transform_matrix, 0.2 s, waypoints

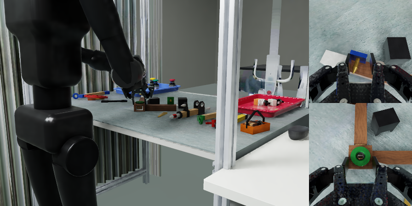R 400 9 42, 43 37 -82, 66 -75 1, 50. L 533 116 52, 64 -39 -67, -53 -85 -1, 37. Camera -503 -952 289, 71 68 -19, 69 -72 -1
right matrix: 0.613 0.663 0.431 0.400 0.548 -0.749 0.373 0.009 0.570 0.007 -0.822 0.042; gripper: 0.050
left matrix: 0.559 -0.531 0.637 0.533 -0.361 -0.847 -0.390 0.116 0.747 -0.012 -0.665 0.052; gripper: 0.037

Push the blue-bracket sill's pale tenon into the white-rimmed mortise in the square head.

right matrix: 0.613 0.662 0.431 0.400 0.547 -0.749 0.374 0.010 0.570 0.007 -0.821 0.042; gripper: 0.009
left matrix: 0.579 -0.505 0.640 0.521 -0.334 -0.863 -0.378 0.114 0.744 0.005 -0.668 0.050; gripper: 0.036
